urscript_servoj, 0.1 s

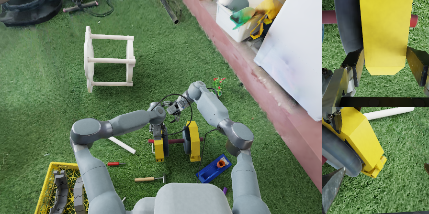R joints 5 83 -50 32 12 32 -70, 571 66 262, -19 59 -78, 72 63 30, 100. L joints -19 -61 82 -84 20 -22 60, 477 102 226, 2 -1 -100, -10 100 -1, 50. Camera 63 58 1472, 43 2 -90, 3 -100 -1
servoj([0.0810, 1.4482, -0.8805, 0.5587, 0.2112, 0.5549, -1.2245]) # right
rq_move(3) # right
servoj([-0.3300, -1.0612, 1.4247, -1.4701, 0.3498, -0.3906, 1.0527]) # left
rq_move(128) # left

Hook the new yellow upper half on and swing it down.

rq_move(1) # right
servoj([-0.3311, -1.0679, 1.4242, -1.4608, 0.3403, -0.3968, 1.0593]) # left
rq_move(80) # left
